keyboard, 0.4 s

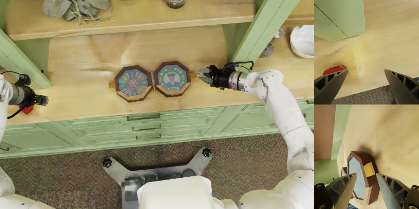R 183 980 488, -73 55 40, 48 84 -26, 38. L -492 961 367, 5 97 24, 99 -1 -17, 66. Camera 1233, 0 94 34, 100 0 0

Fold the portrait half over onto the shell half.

R> x1 L> a40 f6 s4 q8
